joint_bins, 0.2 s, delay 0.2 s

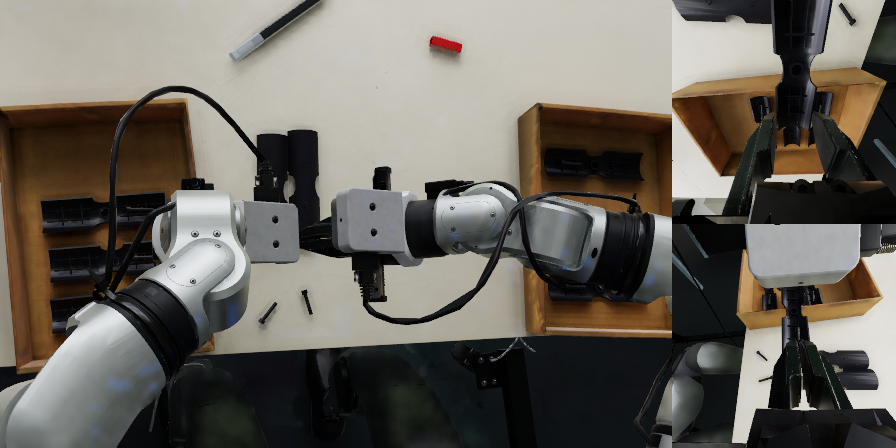R joints -92 -40 89 -7 78 23 17, 244 91 116, -2 80 -60, 100 2 -1, 2. L joints -111 82 -110 -26 -37 45 -53, 240 195 92, 1 0 -100, -100 -2 -1, 32. Camera 161 223 847, 13 -21 -97, -2 -98 21

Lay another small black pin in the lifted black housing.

128 128 128 128 128 128 128 0 128 128 128 128 128 128 128 66
